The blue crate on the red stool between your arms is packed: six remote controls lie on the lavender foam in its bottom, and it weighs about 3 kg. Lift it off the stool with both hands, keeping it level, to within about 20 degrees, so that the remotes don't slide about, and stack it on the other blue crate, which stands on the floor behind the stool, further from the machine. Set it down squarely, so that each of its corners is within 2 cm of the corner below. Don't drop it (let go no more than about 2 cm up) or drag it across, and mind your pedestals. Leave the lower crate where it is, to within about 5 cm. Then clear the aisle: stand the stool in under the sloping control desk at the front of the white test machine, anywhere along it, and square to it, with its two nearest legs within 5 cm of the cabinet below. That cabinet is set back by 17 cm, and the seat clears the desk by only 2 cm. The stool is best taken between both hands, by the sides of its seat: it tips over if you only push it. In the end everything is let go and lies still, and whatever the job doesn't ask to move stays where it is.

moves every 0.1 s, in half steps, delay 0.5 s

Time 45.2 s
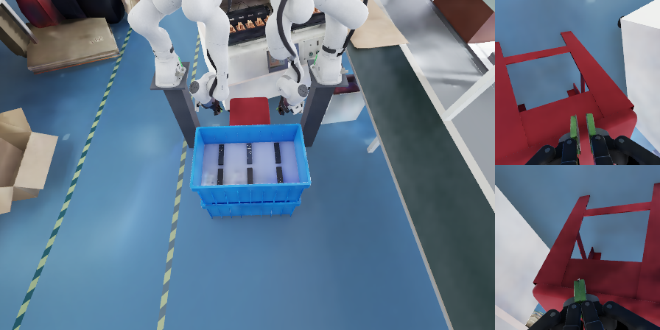C560 R549794524473586543487541410000e546625515 L450794524528590534491467594013e452625523

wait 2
R494526501499498508500 L504526499501500492500
R491554504499498514500 L508554499501498486500
R489574504499498518500 L508574497501498482500
R489574504501498516500 L507574495501498482500
R482564501499498518500 L515562495499500482500
R484564503499498518500 L513564496501500482500
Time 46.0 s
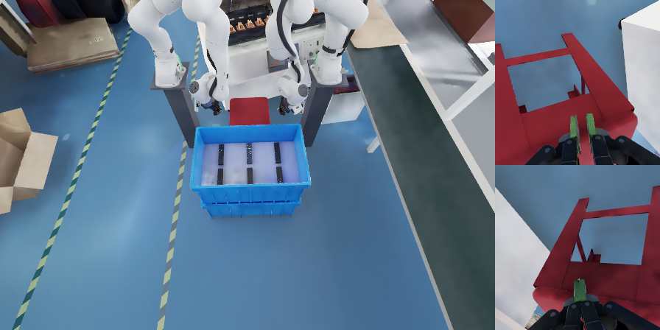C560 R549795524472586542487540409000e545629514 L450795524529589534490467594013e453628522

R485568505499496518500 L514566497501498482500
R482566503501498516500 L514568497501498482500
R470550501500500510500 L528550495500500490500
R461532499 L538532499
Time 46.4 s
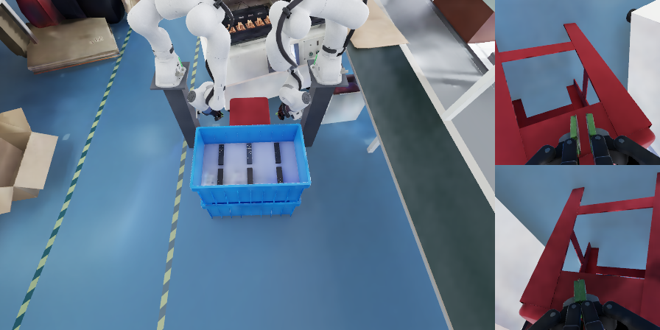C560 R547809525461582542483538409000e545643510 L451810524540585535484469594013e453643518

R469512500 L533512500
R478504502 L523504502
R480502502 L521502502
R482502499 L518500499
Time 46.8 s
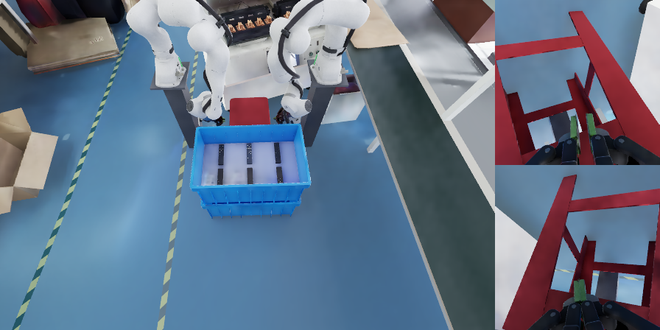C560 R544822526451577541480536409000e547656508 L453823523549580535480471594013e452655516

R484502499 L517500503
R486500503 L515500503
R484500501 L518498501
R484494501 L510494500
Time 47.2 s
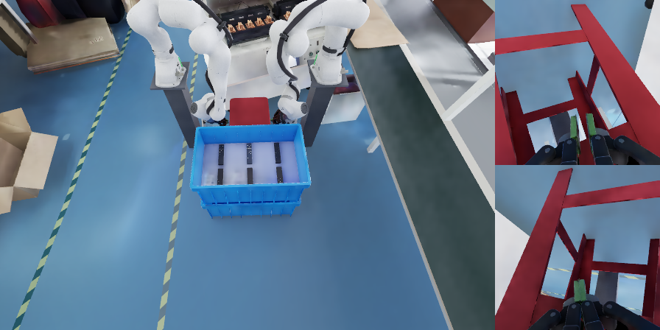C560 R538824526451577541480536409000e546659509 L459824523549580535480471594013e452658517

R484488501 L510490500
R486480501 L510480500
R486472501 L511470502
R488476502 L513474502
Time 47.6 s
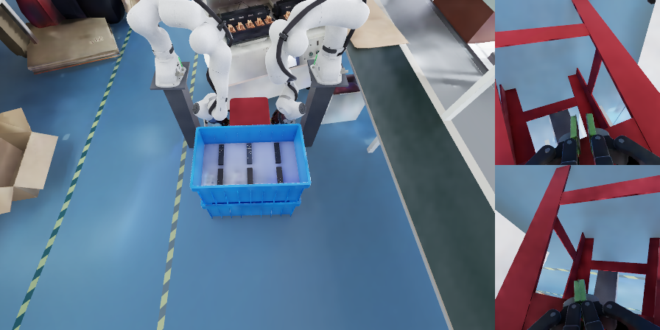C560 R536824526452578541480535409000e546658510 L462825523548580535480471594013e452658517

R488484502 L513484502
R488492502 L512494500
R488494502 L512494500
R488494502 L512494500
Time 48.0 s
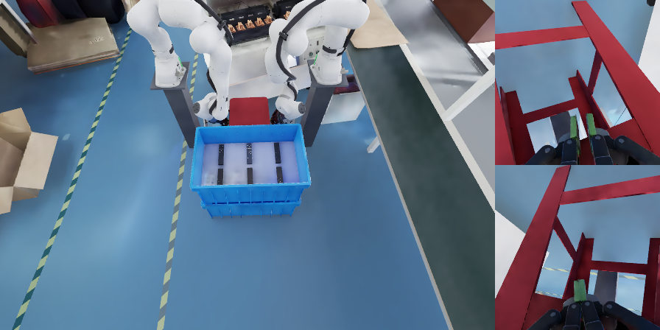C560 R536823525452578540480535409000e546657510 L461823523547581535480471594013e453657517

R486492501 L512494500
R486492501 L510496500
R486492501 L512496500
R486492501 L512496500
R486492501 L510496500
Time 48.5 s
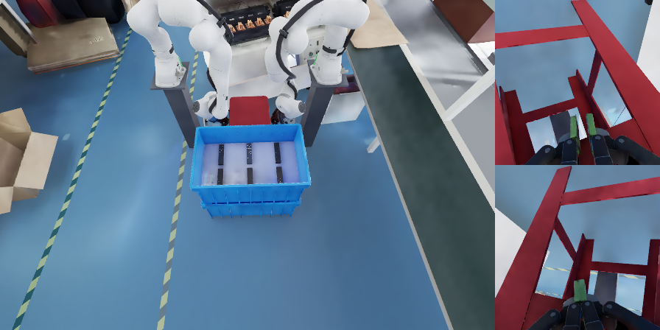C560 R536822526453578541480536409000e546656510 L462822524547581535480471593013e453655517

R486492501 L510496500
R486492501 L510496500
R486492501 L510496500
R486492501 L510496500
R486492501 L510496500
R486494513502498502500 L512496508500498498500
R487494527503496504500 L511496518
R488494543505494503500 L514496530500494498500
R487496549505494505500 L514496534500494498500
R488496555505494505500 L515496536500492498500
R486496559505494505500 L513496540500492498500
R486494566505494505500 L514496544502492498500
R485494564505492505500 L512496545500492500500
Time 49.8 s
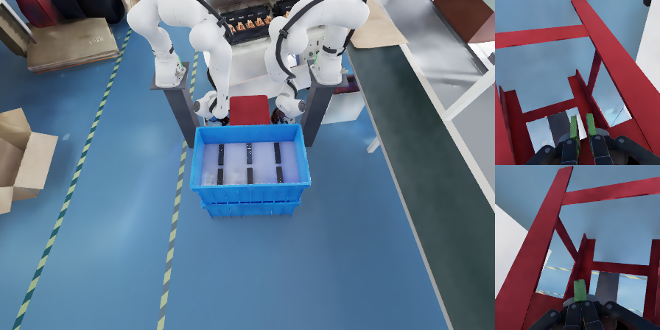C560 R536821531452577541482537409000e545656510 L462822527547580537478471593013e453655518

R485494562503492506500 L514496542500492498500
R487494561503492506500 L516494542500492498500
R487494561505494505500 L516494544502492498500
R485494564505494505500e489510528 L514494544500492500500
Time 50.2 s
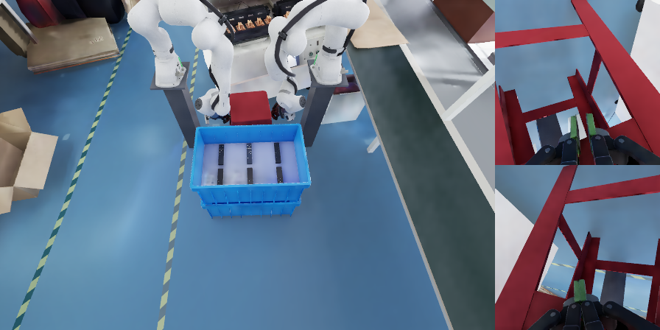C560 R536821543449575543484541410000e545658512 L462822535544580540472470591013e455655522

R487496561505492505500e487512531 L516494544500492498500
R487496563503492506500 L516494544500492498500
R485496564505492505500 L517494546500492498500
R485494560505492505500 L514496544500492500500
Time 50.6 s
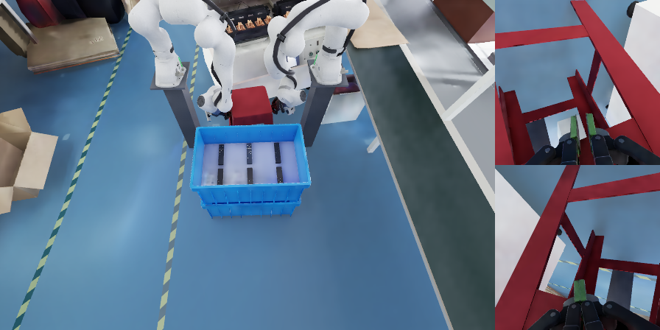C560 R536821557446573543488543411000e544661515 L463822543542580543466470589013e456655527

R486494559503494506500 L516494544500492498500
R486496559503492508500e493516530 L517494546502492498500
R485496562503490506500e492516536 L517496546500492498500
R485498564501490504500 L517496546500492500500e506496535
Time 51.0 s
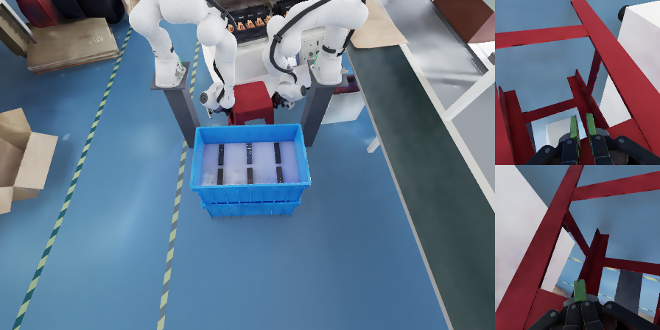C560 R536821571443570543491546412000e542664520 L464822552539580545460470587013e458655531

R487498561498494500500 L516496554
R488496557 L513496561500498500500
R490496547 L513496559
R488498543 L513496548
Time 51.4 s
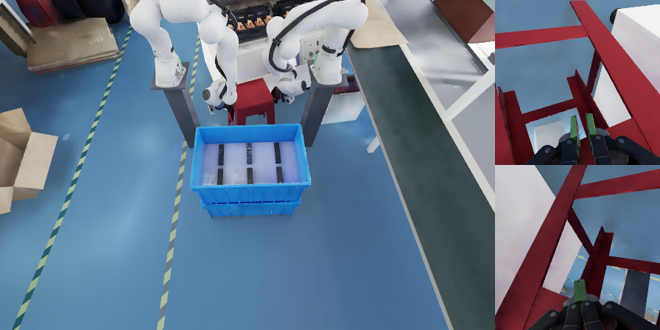C560 R536821584439567542494549413000e542668524 L465822561536580548454470584013e459655536

R488498533 L513496536
R489498526 L512496532
R488504510 L513504518
R486510501 L512512508
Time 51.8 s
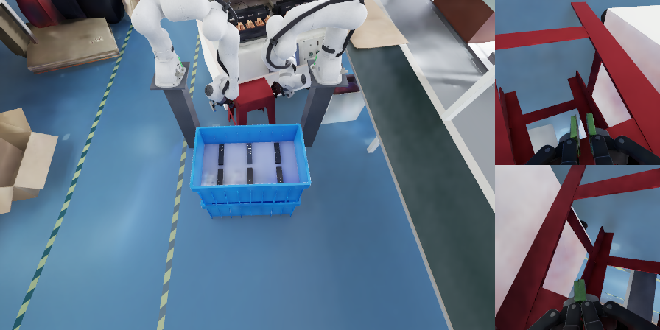C560 R536821597439568540496548412000e541671530 L466822572534581549452470582013e460655543

R487516494 L510518500
R489514496 L508516501
R496510501 L502508500
R498506502 L492506499e500508510
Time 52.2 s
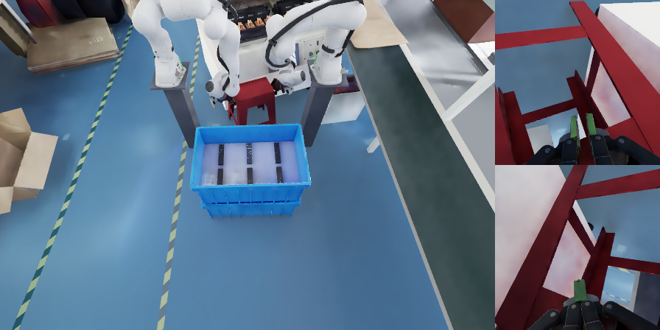C560 R537821604439568540496548412000e541673533 L466822578534581549452470583013e460656546

R514498508507498493500 L477502494499500504500e500498512
R528494511509498480500 L463500488496500511500
R530462495509502472500 L473470472495500515500
R522434474507502470500 L492440459494500513500
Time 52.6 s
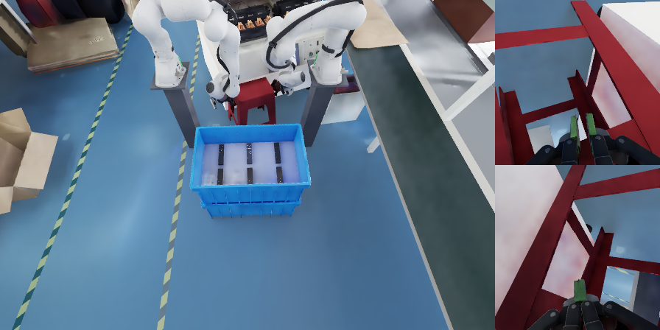C560 R537824603438568539496547412000e541675534 L467825578535580548452471583013e460658547

R519410458509500470500 L500416447496498513500
R525406461510498468500 L494416446497500515500
R530410462510500468540e499392472 L490422447497500517540e492414487
R526410463508502468540e503390483 L495420448495500517540e487414494
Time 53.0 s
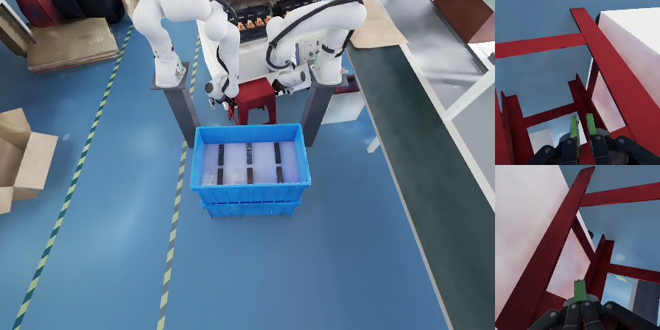C560 R541823604446573542503552414000e541670531 L463824576531583547454470583013e460654547

R524408465508502468540 L495418450495498517540
R526410467510500466540 L493418450495498515540
R518448474507500480540 L492454467498500509540
R508484486503500495540e508484488 L490486488499500504540
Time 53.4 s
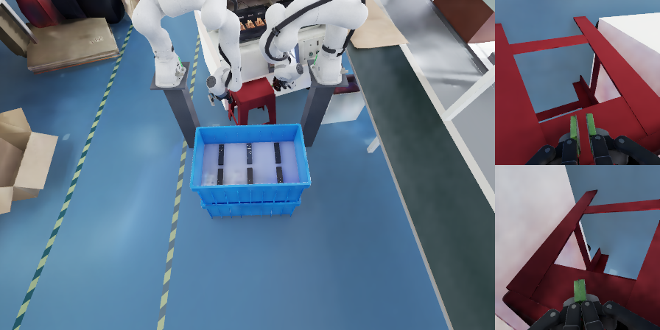C560 R545805596462580546516555418003e540651523 L465807565523587544457468584016e459638544

R509508506500500500540e491502518 L486510503500500502535
R510506512500502498540 L492508501498500502526
R498500502500500498532 L497502496498500500517
R501500494500500500524 L495502497498500502508
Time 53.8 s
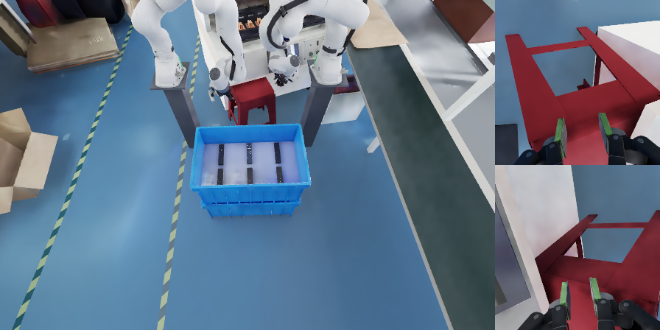C560 R548788588479584551527555421038e541635520 L466791555516590542459468585052e457624542

R506500497500500500515 L496502499
R505500505502500500506 L496502499
R501500506
hold
